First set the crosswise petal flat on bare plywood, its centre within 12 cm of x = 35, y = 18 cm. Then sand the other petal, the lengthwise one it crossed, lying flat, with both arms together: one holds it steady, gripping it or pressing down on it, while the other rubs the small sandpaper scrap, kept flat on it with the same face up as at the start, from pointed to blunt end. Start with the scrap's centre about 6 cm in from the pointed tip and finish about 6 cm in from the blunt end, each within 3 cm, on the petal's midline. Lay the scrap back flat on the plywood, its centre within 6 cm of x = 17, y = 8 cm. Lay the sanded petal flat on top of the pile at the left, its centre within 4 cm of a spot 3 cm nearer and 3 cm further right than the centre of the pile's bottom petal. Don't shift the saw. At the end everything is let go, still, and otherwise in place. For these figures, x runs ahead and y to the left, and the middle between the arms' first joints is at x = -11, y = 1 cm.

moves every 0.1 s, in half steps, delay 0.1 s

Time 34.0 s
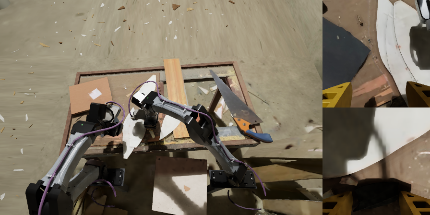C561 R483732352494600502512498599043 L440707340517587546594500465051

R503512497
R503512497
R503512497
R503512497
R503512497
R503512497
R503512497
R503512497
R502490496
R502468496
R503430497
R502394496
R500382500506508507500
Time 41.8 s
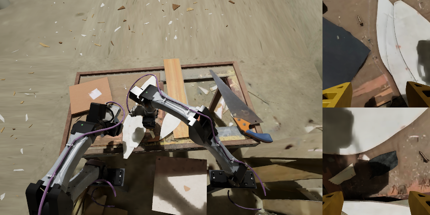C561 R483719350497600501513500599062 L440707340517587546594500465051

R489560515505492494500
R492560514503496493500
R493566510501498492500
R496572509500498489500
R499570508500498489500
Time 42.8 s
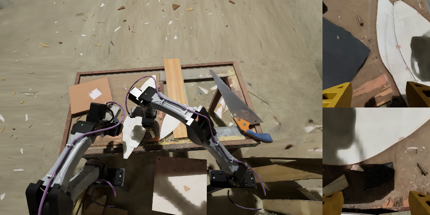C561 R482723352495600503510498599062 L440707340517587546594500465051

R499554506500498491500
R499552506500498491500
R499552506500500491500
R499552506500500491500
R499552506500500491500
R499552506500500491500
R499552506500500491500
R499544506501500492500
R498526505
R496504505
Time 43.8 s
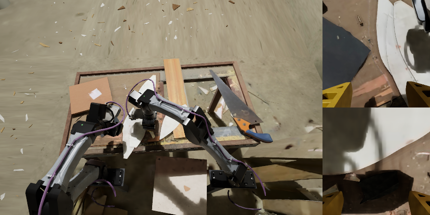C561 R482730352500600502510499600062 L440707340517587546594500465051

R496496505
R498496504
R498496504
hold
R499496502
R499496502
R499496502
R499496502
hold
R499496502
hold
R499496502
hold
R499496502
R501500498498500499500
R503506497
R503512497
R503520497
R504524495
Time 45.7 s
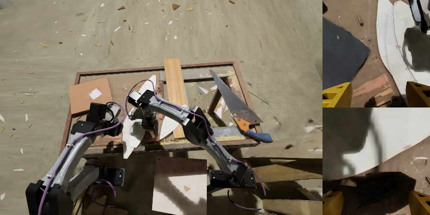C561 R482730353500600503509497600062 L440707340517587546594500465051

R504522495
R503516497
R503514497
R503514497
R504512495
R503510497
R503510497
R504510495
R504510495
R504510495
R504510495
R503510497496500498495
R504508495496500498495
R503508497496500498495
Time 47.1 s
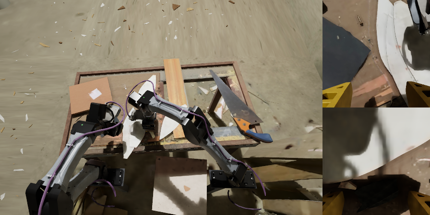C561 R482731353500600503509497600060 L440707340517587546594500465051

R503508497496500498495
R503508497496500498495
R503508497496500498495
R503508497498500499495
R503508499498500499495
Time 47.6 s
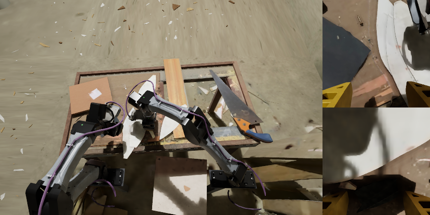C561 R482732353500600503509497600051 L440707340517587546594500465051

R503508499498500499495
R504508495496500498495
R504508495496500498495
R504508495496500498495
R505508498496500498495
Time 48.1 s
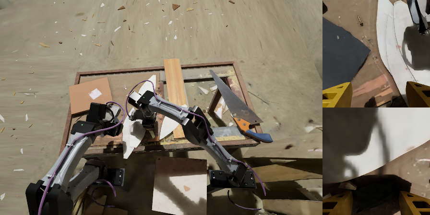C561 R482732353500600503509497600042 L440707340517587546594500465051

R505508498498500499495
R505508498498500499495
R505508498499500497495
R505508498497500497508
R505508498
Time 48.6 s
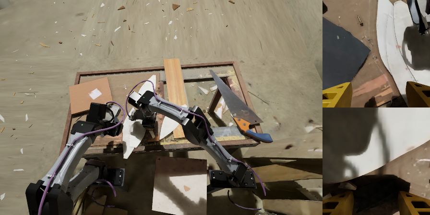C561 R482732353500600503509497600041 L440707340517587546594500465051

R505508498
R503508499
R500500500500500500500
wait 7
R500486500
R501470498
R501454498
R503442497500500500500
R512440492501502503500
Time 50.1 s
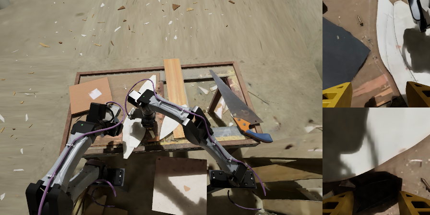C561 R480728354497600505509496599041 L440707340517587546594500465051

R519444487501506503500
R527452484498522499500
R525444487499536502500
R530444487497560501500
R541448483494578499500
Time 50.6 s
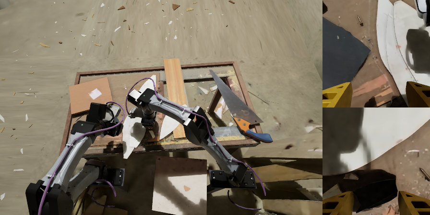C561 R482727353499600504518496598041 L440707340517587546594500465051

R548454480491594496500 L521502496505502498500
R552458477489602495500 L543504493508504497500
R554456478490608498500 L579508485518508495500
R557456482491612500500 L599510485524506491500
R555454485492616503500 L625510486531502485500
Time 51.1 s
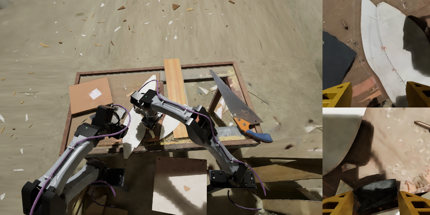C561 R488727348504600499565498576041 L449708337521586547590501457051

R546454490495616506500 L639504493537496482500
R538458493498616510500 L653502497541494477500
R533460495497616512500 L657500503545490474500
R528462495499614513500 L645504510542486471500
R527462499499612513500 L638500514542486466500
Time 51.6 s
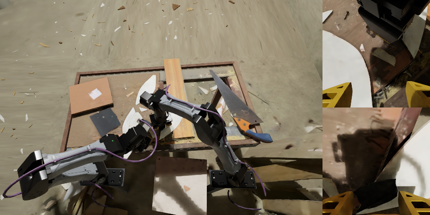C561 R497726344505600492598497520041 L479714328533576556582506443051

R522464499499602513500 L605510525535486465500
R520464500501590513500 L580526532527488468500
R514464504501572513500 L548528530520488474500
R509464504501556512500 L532524526514490478500
R503464508504538511500 L521502521511492481500
